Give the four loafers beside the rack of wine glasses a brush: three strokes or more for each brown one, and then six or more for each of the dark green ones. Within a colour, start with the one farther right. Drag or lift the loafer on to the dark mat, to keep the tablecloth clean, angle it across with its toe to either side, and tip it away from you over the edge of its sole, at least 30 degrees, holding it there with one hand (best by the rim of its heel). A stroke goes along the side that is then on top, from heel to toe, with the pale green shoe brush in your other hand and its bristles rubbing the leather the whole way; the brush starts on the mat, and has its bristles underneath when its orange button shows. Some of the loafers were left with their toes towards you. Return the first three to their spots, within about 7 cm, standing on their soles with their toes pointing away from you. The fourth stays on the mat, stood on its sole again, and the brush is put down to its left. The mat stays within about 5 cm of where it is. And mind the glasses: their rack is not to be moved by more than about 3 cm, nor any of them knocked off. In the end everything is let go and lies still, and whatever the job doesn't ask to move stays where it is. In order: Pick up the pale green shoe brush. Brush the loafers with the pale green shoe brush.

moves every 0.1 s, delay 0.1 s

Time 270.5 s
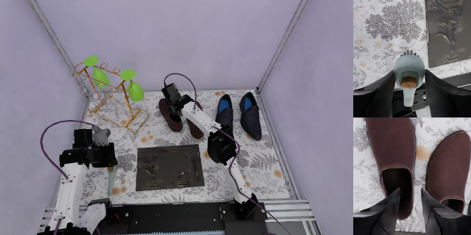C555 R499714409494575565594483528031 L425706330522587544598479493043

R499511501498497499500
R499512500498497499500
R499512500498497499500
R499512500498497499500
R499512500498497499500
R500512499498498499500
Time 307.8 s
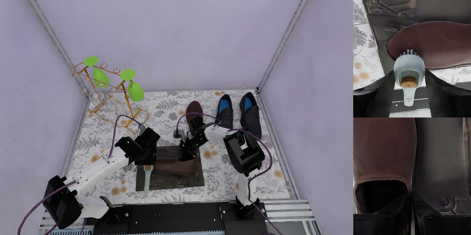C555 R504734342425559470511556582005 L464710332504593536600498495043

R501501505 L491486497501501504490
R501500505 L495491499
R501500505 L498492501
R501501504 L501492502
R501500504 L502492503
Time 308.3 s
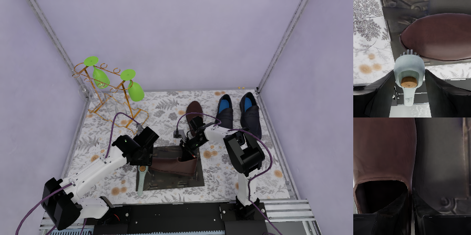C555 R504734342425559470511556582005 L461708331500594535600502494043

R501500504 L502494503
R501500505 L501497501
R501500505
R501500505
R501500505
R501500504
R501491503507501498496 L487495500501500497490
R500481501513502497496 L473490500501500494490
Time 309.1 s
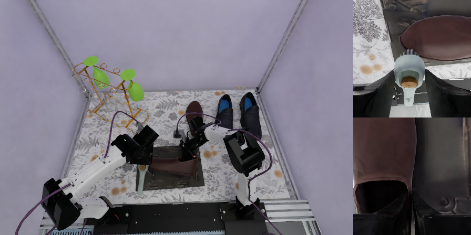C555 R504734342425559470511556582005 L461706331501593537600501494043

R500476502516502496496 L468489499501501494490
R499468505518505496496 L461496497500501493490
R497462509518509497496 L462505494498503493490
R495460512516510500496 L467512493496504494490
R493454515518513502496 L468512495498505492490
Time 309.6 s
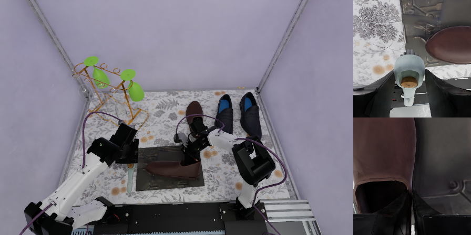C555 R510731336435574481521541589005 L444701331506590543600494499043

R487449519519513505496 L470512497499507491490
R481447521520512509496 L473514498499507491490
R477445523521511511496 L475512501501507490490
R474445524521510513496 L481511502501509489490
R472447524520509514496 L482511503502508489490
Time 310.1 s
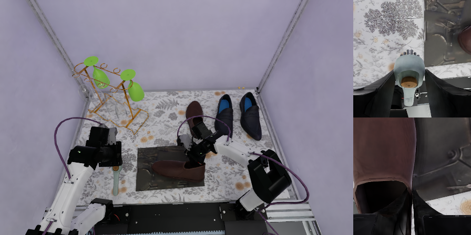C555 R516725335446584498537526589005 L429703329511590543599488501043

R470448523519507515496 L487510504502508490490
R468452524517505517496 L497508504502509492490
R468451523519506516496 L505506504502508493490
R468449522520507515496 L509506504502507494490
R468446522522508515496 L508506504501505494490
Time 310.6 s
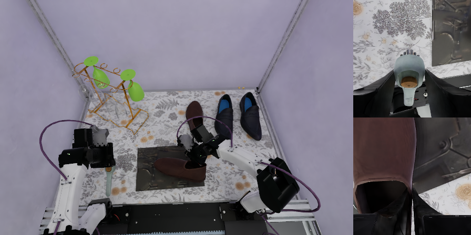C555 R518723334454588510545514588005 L424704329516589543599484496043

R466447524520506518496 L507506504501503494490
R466449524521508517496 L507505504501502494490
R466452523521510515496 L506505504500501495490
R465452521521509515496 L504503503500501497490
R464450521523511514496 L502501503
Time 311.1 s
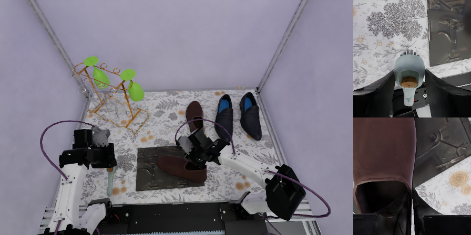C555 R519720333463590524551498586005 L425705330521587544598480493043

R466450523525514513496 L501501502
R464452523522512515496
R463454524518509519496
R463455527515507523496
R460455527514505525496
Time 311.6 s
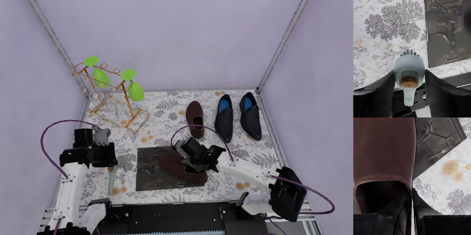C555 R521718332476590537556482581005 L426706330522587544597479493043

R458455525513503526496
R457455524513502526496
R457456524513501525496
R459461523512499523496
R464470521510499519496
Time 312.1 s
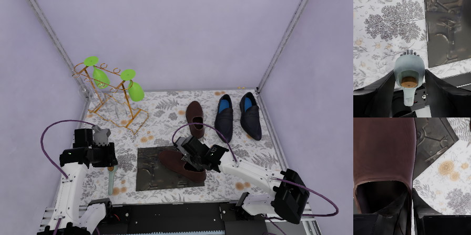C555 R518713334471586541560484578005 L426706330522587544597479493043

R472482517508498514496
R479489514507499510496
R484492512506499508496
R487493511505500506496
R491496509504500504496
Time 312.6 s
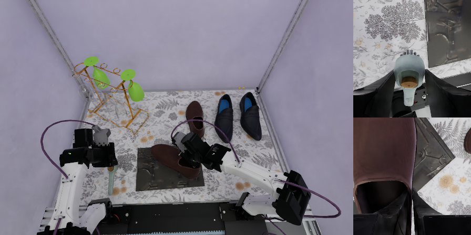C555 R511708337460580545562487578005 L426706330522587544597479493043

R494498506503500502496
R497500504
R499502502
R501503500
R502504499
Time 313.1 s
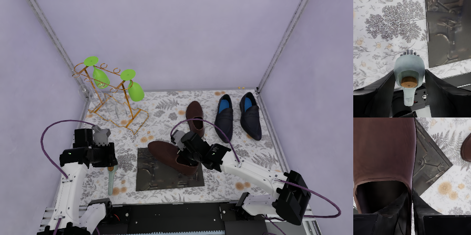C555 R509706338457577547562487577005 L425706330522587544598479493043

R502504499
R502504499
R502504499
R502503499
R502502499
R502502499
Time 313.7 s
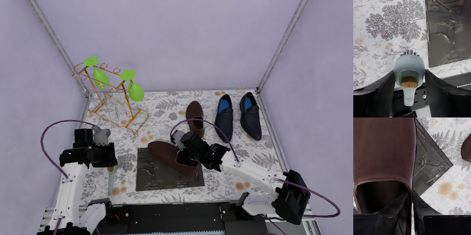C555 R509707338457577547562487577005 L425706330522587543598479493043

R502502499
R501505511500508499496
R501507524500516499496
R500510537500523499496
R497504548501528501496
R495496556504530504496
R494492560505530505496
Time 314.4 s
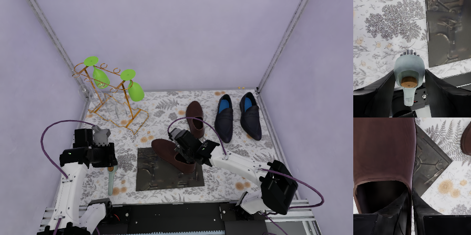C555 R509715347472582550574485565005 L425706330522587543598479493043

R496491548506525505496
R497493546505523504496
R499495546504522503496
R499495549503522503496
R502498552503522501496
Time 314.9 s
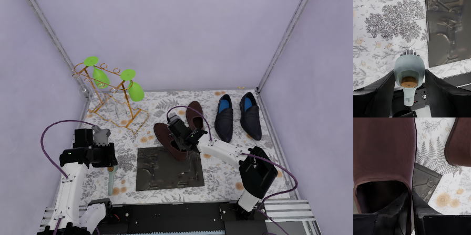C555 R505716362482580557587486547005 L425706330522587543598479493043

R506500550502522500496
R506500549501521499496
R508498535501517500496
R510498535501516499496
R511498535501515499496
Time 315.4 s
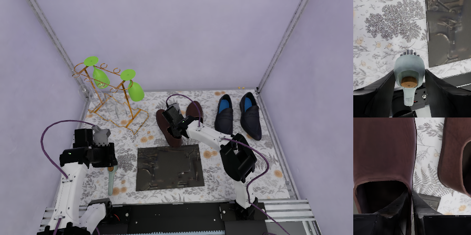C555 R502719380493579561595486529005 L425706330522587543598479493043

R508498543501515499496
R510498536502514499496
R513499529501512498496
R514497523500510497496
R511495524501509498496
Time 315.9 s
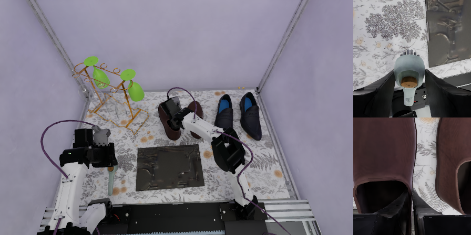C555 R501721393499579561597487519005 L425706330522587543598479493043

R511495522501509499496
R514495518501509498496
R515495515500508498496
R513494514501508498496
R513494512501507498496
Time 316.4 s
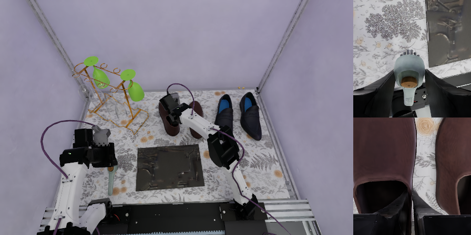C555 R500722399501579561598487515005 L425706330522587543598479493043

R513494512501507498496
R513494512501507498496
R513493511501507498496
R514493508501507498496
R514493505501506498496
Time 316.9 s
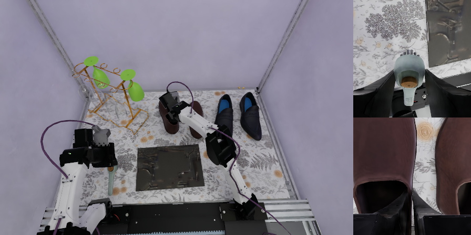C555 R500723402502579561598487514005 L425706330522587543598479493043

R514492504501506498496
R513492504501506498496
R513492504501506498496
R512492505502505499496
R509496503501504499496
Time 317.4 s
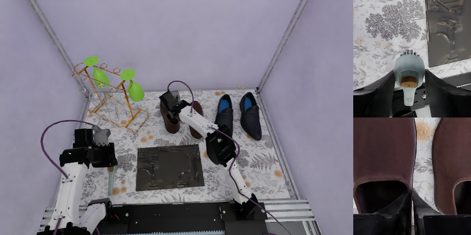C555 R501722402504579561598486511005 L425706330522587543598479493042

R505498501
R501498499
R498498499
R497498500
R497498500
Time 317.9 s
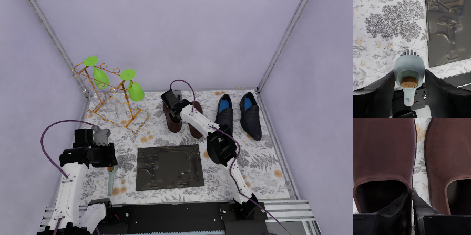C555 R504721403507579561599485508005 L425706330522587543598479493042

R498498500
R498499500
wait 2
R499514502500499500496
R499529505499498499496
R499534505498498498496
R499538503498498498496
R499537500498498498496
R500526499498498499531
R499516501500498499531
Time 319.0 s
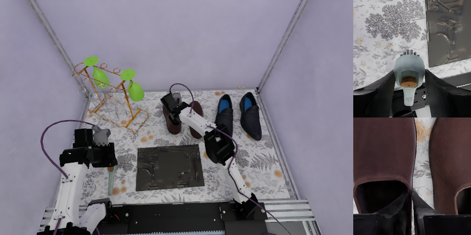C555 R503729404508579560598484508007 L425706330522587543598479493042

R498511502500498500527
R501513497498497498500
R503514495496498497500
R504515493496497497500
R504515492495498497500
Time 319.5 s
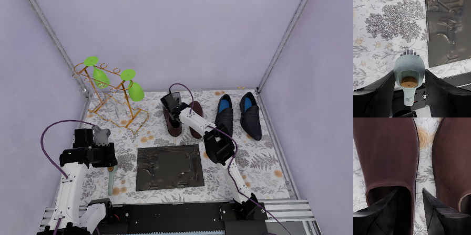C555 R502728406506577563599486507035 L425706330522587543598479493042

R501498486495498497500
R496475482496498498500
R492451476497499498500
R488429474
R487436477
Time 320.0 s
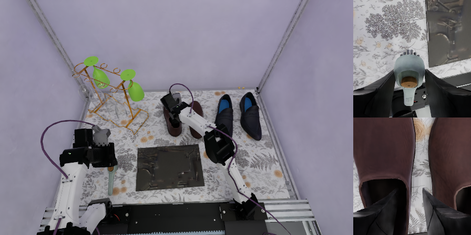C555 R502724403508580560598483509035 L425706330522587543598479493042

R492455479
R501476482
R505484487
R503483491
R501482493
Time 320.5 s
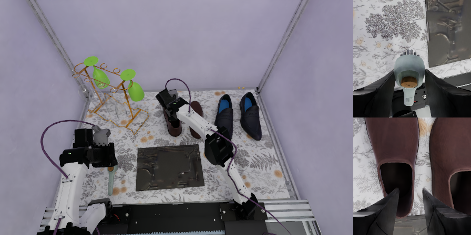C555 R500717399508580559598482511035 L425706330522587543598479493042

R500481495502501502500
R499482497502501502500
R497485499502500502500
R497493500
R497500500
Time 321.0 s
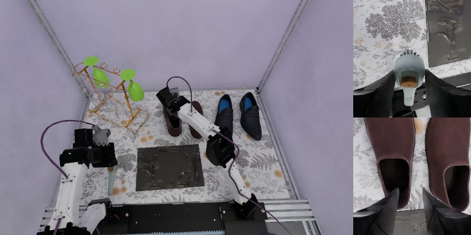C555 R501711398508579560598484509035 L425706330522587543598479493042

R499505499
R499505500
R500504500
R500504501
R500504501
R500504501
R500504501
R500504501
R500504500
R514500498499500501540
R529497496498500501540
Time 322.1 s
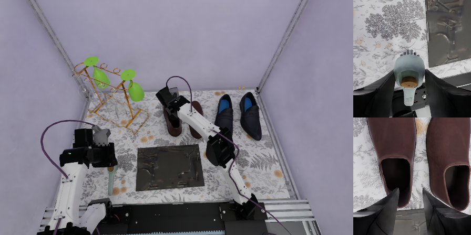C555 R500712398508580560598483509046 L425706330522587543598479493042

R541492494498500502540
R546483499501499505517
R547478503503499507513
R544483503503498507500
R526489503503497506500
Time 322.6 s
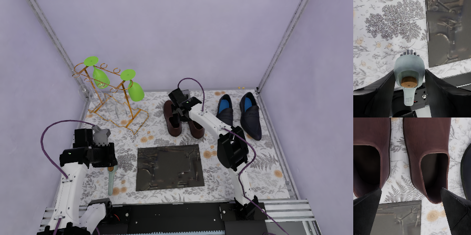C555 R517712394510583555598483507090 L425706330522587543598479493042

R525495502502496505500
R529498500501496505500
R538498497500496505500
R530493500501497505500
R531491502502497505500
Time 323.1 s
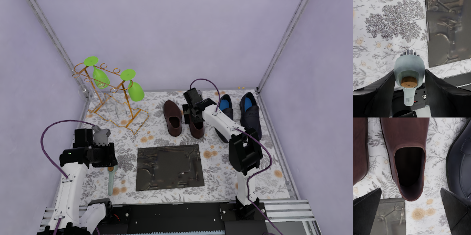C555 R530712392507584554599486508090 L425706330522587543598479493042

R530493501502496505500
R537498496500496505500
R528498498500496504500
R532497500501497504500
R531499499502496504500
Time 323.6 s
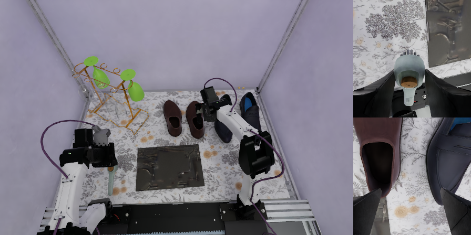C555 R546711392506585552599490506090 L425706330522587543598479493042

R537502495501495505500
R528500497501496504500
R531498500502496504500
R530500500502496504500
R536503496501495505500
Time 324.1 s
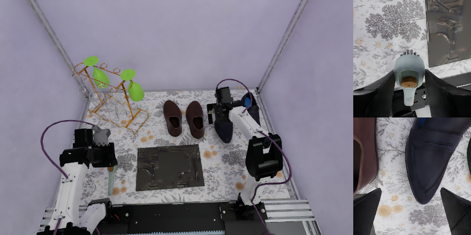C555 R558713390503586551599492507090 L425706330522587543598479493042

R529501497501496504500
R531501498502496504500
R530501498502495504500
R535503496501494504500
R529501497501495503500
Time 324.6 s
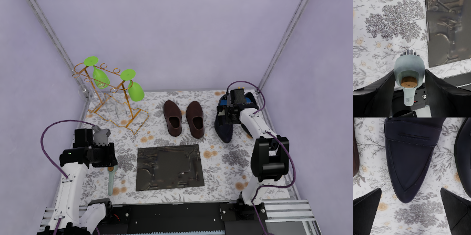C555 R572715388500587548600496507090 L425706330522587543598479493042

R531502497502496503500
R530503496501495504500
R535505494501494505500
R528503496501495504500
R530505495500495504500
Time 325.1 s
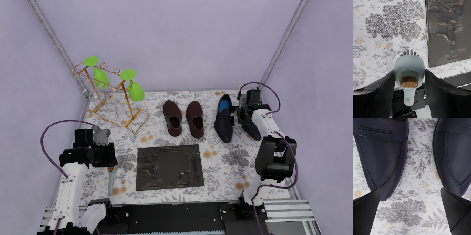C555 R586716387500588548600497505090 L425706330522587543598479493042

R529508495499495504500
R534510494499494505500
R528510496498496504500
R528511496498495504500
R522512497498494505500
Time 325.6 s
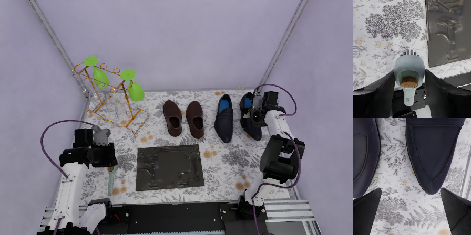C555 R602716384500588548600498504090 L425706330522587543598479493042

R521511497498494505500
R522511497498496505500
R519511497498496505500
R511510498498495505500
R504513499499495505500
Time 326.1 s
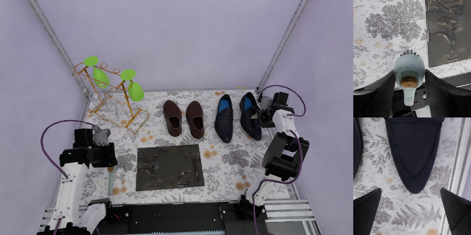C555 R610718384498588547600499506090 L425706330522587543598479493042

R500515499499496505500
R498517500499496505500
R498520500499497505500
R498522500499497505500
R498522500499498504500
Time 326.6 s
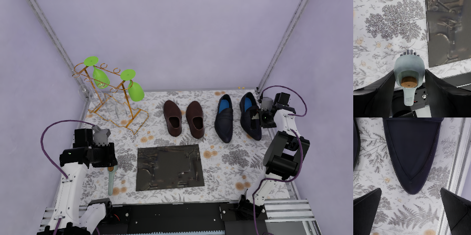C555 R610719384496589546600500508090 L425706330522587544598479493042

R498520500500498504500
R499517500500498504500
R499515500500498504500
R499514500500498504500
R499514500500498504500
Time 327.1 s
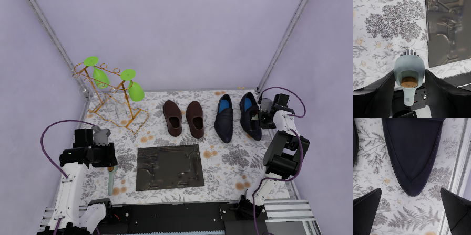C555 R610721384496589546600500508090 L425706330522587544598479493042

R498514500500498504500
R498512499499498504500
R498508500500498503500
R499502501
hold
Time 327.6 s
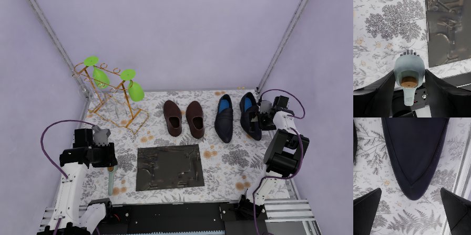C555 R610724383492589545599504509090 L425706330522587544598479493042

R500498500
hold
hold
hold
R500498500
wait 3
R501512498
R502523496499501500500
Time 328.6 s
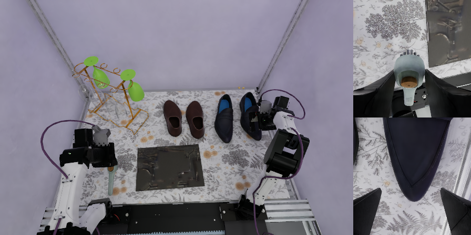C555 R610725384492588546599504510090 L425706330522587544598479493042

R502523496
R504523502
R505522508
R504525509
R502526506
